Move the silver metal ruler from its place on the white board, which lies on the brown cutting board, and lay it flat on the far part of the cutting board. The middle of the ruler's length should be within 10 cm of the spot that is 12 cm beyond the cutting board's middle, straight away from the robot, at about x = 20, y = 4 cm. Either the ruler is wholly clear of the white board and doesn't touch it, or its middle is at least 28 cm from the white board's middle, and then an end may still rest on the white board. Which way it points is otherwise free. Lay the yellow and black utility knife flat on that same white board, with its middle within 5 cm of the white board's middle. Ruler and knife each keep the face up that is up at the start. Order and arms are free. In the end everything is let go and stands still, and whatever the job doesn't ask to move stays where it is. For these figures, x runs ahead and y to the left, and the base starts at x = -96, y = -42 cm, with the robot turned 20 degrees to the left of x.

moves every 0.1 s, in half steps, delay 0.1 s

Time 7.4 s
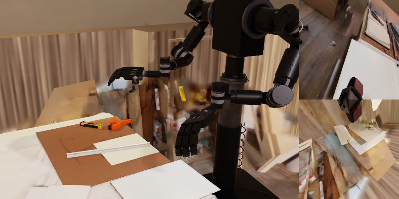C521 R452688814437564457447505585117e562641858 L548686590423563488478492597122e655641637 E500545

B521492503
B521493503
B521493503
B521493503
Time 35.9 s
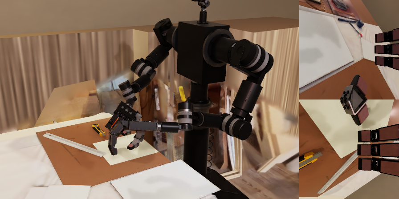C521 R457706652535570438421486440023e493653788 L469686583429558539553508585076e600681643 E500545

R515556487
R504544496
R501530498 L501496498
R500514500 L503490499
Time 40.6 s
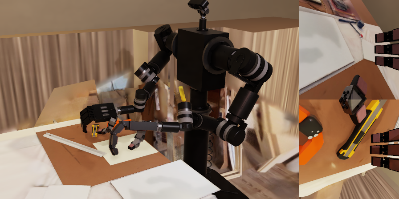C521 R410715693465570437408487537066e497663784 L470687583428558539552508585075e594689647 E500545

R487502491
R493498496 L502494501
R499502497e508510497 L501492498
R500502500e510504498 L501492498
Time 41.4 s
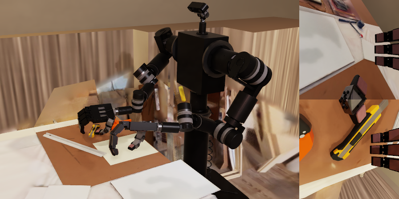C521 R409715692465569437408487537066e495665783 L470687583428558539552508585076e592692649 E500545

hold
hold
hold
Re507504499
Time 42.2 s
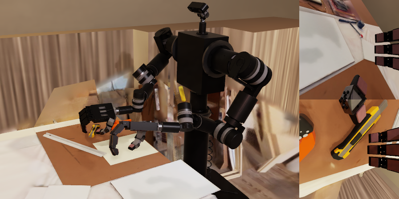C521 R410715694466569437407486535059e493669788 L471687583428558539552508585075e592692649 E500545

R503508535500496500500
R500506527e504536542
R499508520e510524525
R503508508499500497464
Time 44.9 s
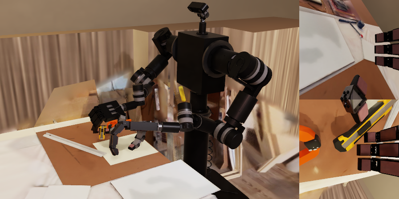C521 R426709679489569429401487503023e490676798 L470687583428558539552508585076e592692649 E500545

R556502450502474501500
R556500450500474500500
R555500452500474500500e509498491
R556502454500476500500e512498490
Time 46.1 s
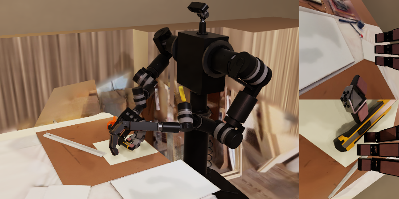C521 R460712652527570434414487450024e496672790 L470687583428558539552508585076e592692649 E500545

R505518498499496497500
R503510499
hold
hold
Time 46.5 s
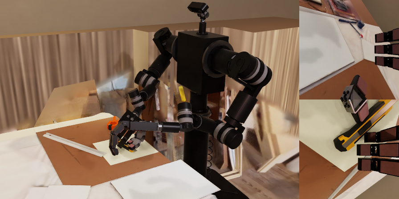C521 R461715651530570435416487448023e500672788 L470687583428558539552508585076e592692649 E500545

hold
R500502500500500500530
R500502500500500500530
R500500500500500500510
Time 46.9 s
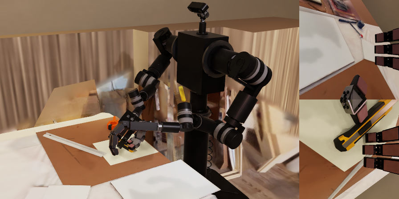C521 R461715651530570435416487448053e500672788 L470687583428558539552508585076e592692649 E500545

hold
hold
hold
hold
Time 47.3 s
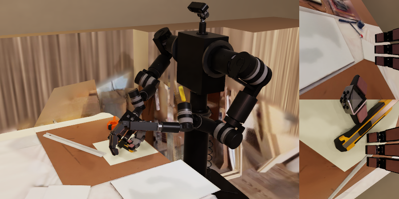C521 R461715651530570435416487448052e498671789 L470687583428558539552508585076e592692649 E500545

hold
R503484504
R506468505
R503436521
R497412537501498507500
R493422564e373452562
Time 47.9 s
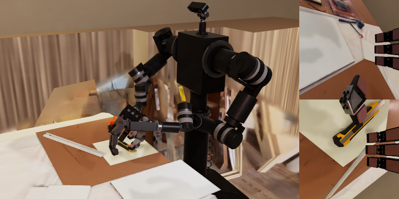C521 R462702655530569434415487448053e479667796 L471687583428558539552508585076e592692649 E500545

R488428572
R486448569
R485466562
R488482541e484512541
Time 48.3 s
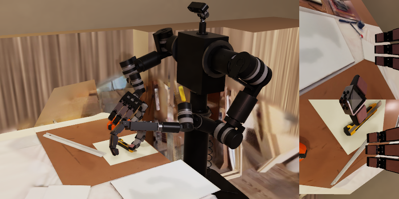C521 R460690669530569435416487448052e462661807 L471687583428558538552508585075e592692649 E500545

R492490525e501522530
R500498513
R500500504
hold
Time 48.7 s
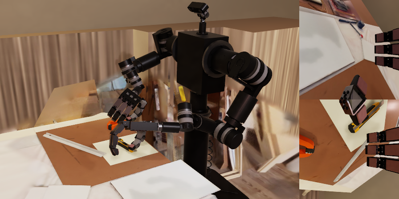C521 R459689672530569435416487448052e460663812 L471687583428558539552508585076e592692649 E500545

hold
hold
hold
hold
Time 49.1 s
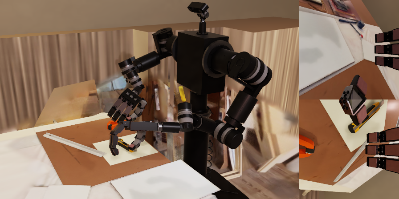C521 R459689672530569435416487448052e460663812 L471687583428558539552508585076e592692649 E500545

hold
hold
hold
hold
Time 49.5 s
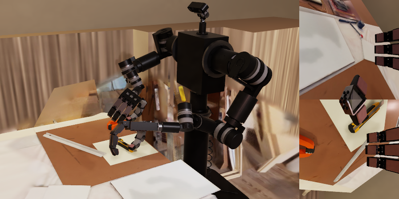C521 R459689672530569435416487448052e460663812 L471687583428558539552508585076e592692649 E500545

hold
hold
hold
hold
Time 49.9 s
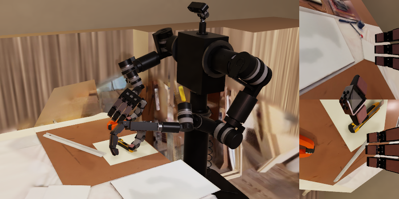C521 R459689672530569435416487448052e460663812 L471687583428558539552508585076e592692649 E500545

done
